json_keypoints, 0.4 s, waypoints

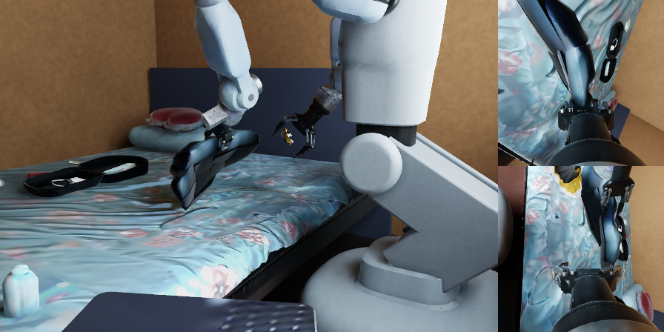R 374 -167 171, 63 21 -75, 77 0 64, 101. L 519 27 193, 65 -48 -59, 68 3 73, 50. Camera -311 1142 433, 52 -83 -21, -85 -53 0
{"right": {"points": [299.2, -192.3, 260.9, 327.9, -167.3, 131.9, 421.1, -167.4, 209.7]}, "left": {"points": [441.0, 84.2, 263.6, 543.2, 27.9, 218.7, 495.4, 25.8, 167.4]}}

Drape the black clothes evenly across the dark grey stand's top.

{"right": {"points": [299.2, -191.6, 261.3, 327.8, -166.6, 132.1, 421.3, -166.6, 210.5]}, "left": {"points": [440.0, 118.3, 339.3, 533.5, 72.2, 277.8, 512.4, 68.3, 256.2]}}
